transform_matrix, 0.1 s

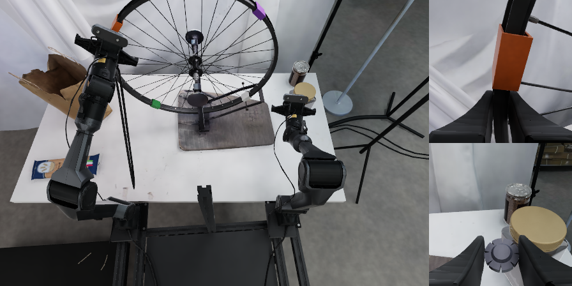R 407 -357 219, 93 -20 -32, -19 -98 7, 28. L 422 254 533, 99 7 -10, 0 -83 -55, 13. Camera -192 -48 1021, 46 1 -89, -2 -100 -2
right matrix: 0.327 -0.192 0.926 0.407 0.006 -0.979 -0.205 -0.357 0.945 0.073 -0.319 0.219; gripper: 0.028
left matrix: 0.124 0.003 0.992 0.422 -0.549 -0.833 0.071 0.254 0.827 -0.553 -0.101 0.533; gripper: 0.013

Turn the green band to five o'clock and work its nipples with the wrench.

right matrix: 0.289 -0.154 0.945 0.395 0.069 -0.981 -0.181 -0.328 0.955 0.117 -0.273 0.226; gripper: 0.000
left matrix: 0.137 -0.006 0.991 0.422 -0.459 -0.887 0.058 0.268 0.878 -0.462 -0.124 0.506; gripper: 0.009
